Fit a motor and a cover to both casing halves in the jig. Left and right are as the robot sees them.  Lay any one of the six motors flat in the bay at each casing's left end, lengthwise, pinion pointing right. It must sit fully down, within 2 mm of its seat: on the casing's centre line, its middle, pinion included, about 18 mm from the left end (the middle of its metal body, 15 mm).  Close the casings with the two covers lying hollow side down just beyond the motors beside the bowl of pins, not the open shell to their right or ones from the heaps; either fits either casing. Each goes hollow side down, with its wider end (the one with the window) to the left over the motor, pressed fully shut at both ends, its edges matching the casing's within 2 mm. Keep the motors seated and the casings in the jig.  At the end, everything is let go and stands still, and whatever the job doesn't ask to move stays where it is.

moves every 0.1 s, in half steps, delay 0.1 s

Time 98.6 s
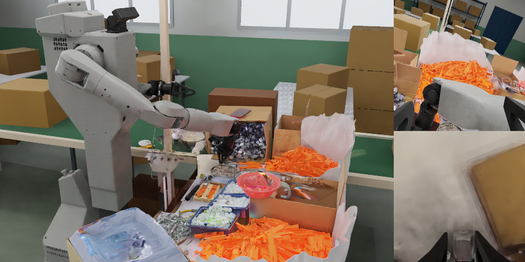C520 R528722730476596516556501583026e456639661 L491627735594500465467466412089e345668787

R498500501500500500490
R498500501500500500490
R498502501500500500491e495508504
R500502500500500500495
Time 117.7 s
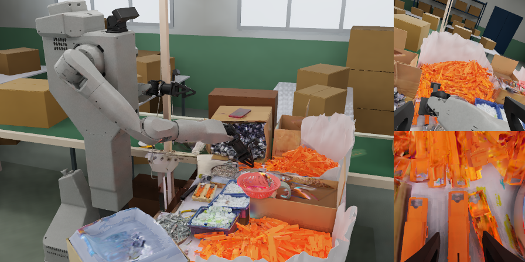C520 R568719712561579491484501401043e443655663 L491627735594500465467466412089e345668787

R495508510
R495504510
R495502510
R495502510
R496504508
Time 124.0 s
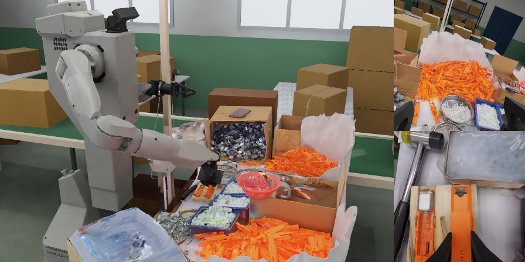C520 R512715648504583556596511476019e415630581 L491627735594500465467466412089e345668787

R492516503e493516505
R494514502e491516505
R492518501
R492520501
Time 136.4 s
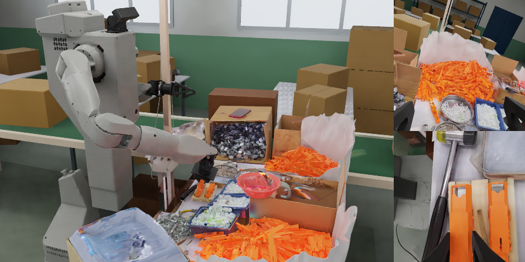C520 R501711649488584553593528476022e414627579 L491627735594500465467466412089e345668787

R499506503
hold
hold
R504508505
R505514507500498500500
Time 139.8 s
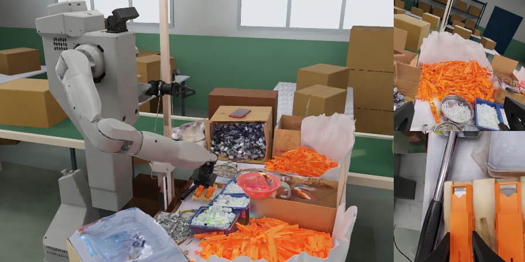C520 R501718651487584553593529478025e415633583 L491627735594500465467466412089e345668787

R501494497500500500512
R505494496
R505494496
R505494496
R506494498
R504480499
R504464499
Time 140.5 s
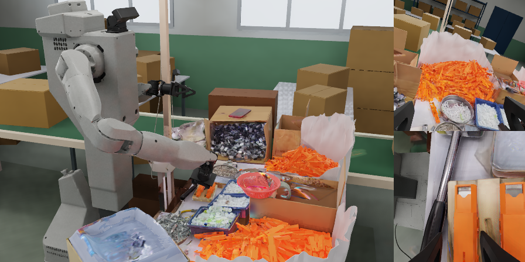C520 R500718652486584553593529478038e415632582 L491627735594500465467466412089e345668787

R503438497
R503422497
R505420496
R505432496
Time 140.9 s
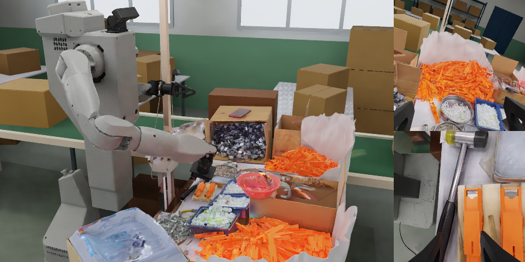C520 R500708652486584552593529478039e414629580 L491627735594500465467466412089e345668787

R503454497
R499468498
R498480501
R500486500
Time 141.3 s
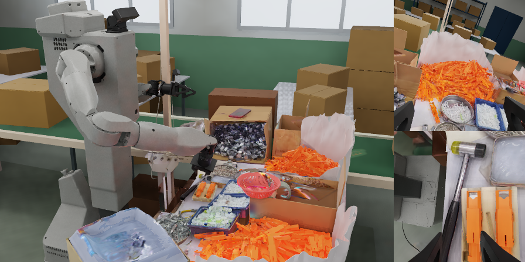C520 R500701651487584552593528478039e414625578 L491627735594500465467466412089e345668787

R502490499
R500492500
R500492500
R502492499
R502494499
R502496499
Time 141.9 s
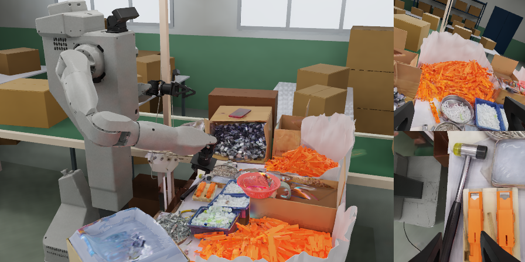C520 R500700652486584552593529478039e413625578 L491627735594500465467466412089e345668787

hold
hold
hold
hold
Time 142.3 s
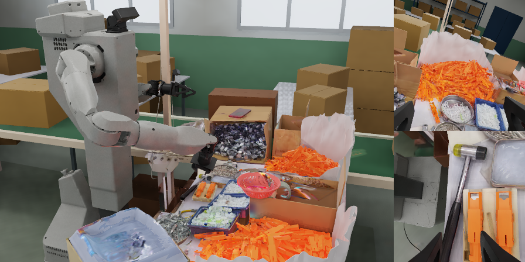C520 R500699652486584552593529478039e414625578 L491627735594500465467466412089e345668787

hold
hold
hold
hold
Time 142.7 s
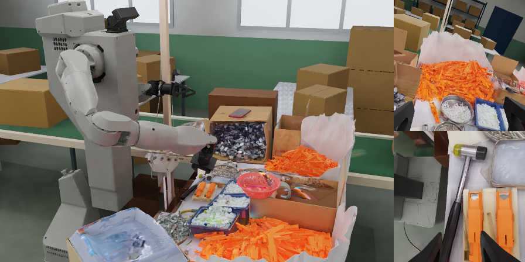C520 R500699652486584552593529478039e414625578 L491627735594500465467466412089e345668787

hold
hold
hold
hold
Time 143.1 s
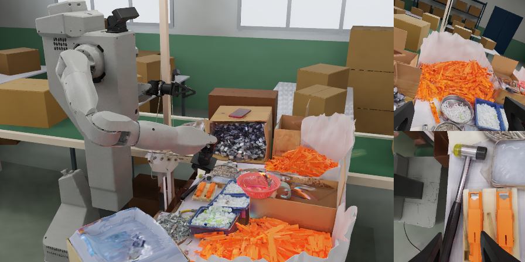C520 R500699652486584552593529478039e414625578 L491627735594500465467466412089e345668787

done
